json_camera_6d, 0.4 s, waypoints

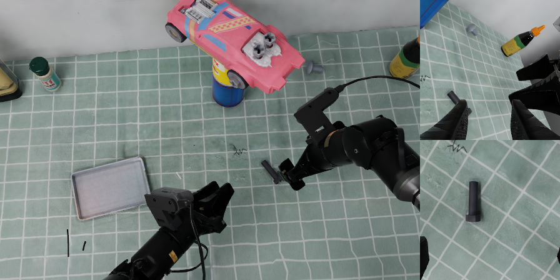R 178 34 867, -23 17 96, 79 -54 28, 99. L 17 89 815, 64 -60 48, 61 1 -79, 31. Camera 953, 0 -32 -95
{"right": {"position": [0.178, 0.034, 0.867], "rotation": [-0.570, -0.822, 0.009, 0.790, -0.545, 0.282], "gripper": 0.099}, "left": {"position": [0.017, 0.089, 0.815], "rotation": [-0.467, -0.800, -0.375, 0.613, 0.013, -0.790], "gripper": 0.031}}

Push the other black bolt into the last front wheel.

{"right": {"position": [0.120, 0.041, 0.925], "rotation": [-0.620, -0.743, 0.253, 0.784, -0.602, 0.153], "gripper": 0.089}, "left": {"position": [0.016, 0.092, 0.814], "rotation": [-0.459, -0.804, -0.379, 0.614, 0.022, -0.789], "gripper": 0.031}}
